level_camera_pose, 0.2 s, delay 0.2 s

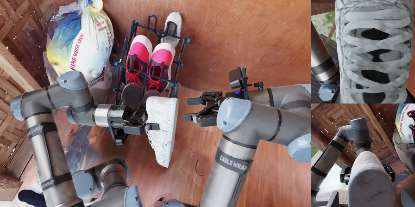R 146 561 240, -89 45 6, 32 54 78, 88. L 88 621 228, 93 -32 -15, 32 55 77, 82. Camera 1227, 10 91 41, 99 -11 0
R537640310411545506532554578088 L522655307593468485532555577082

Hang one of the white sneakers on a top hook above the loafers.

R530642312411545506532554578088 L522655307593467485532555577043
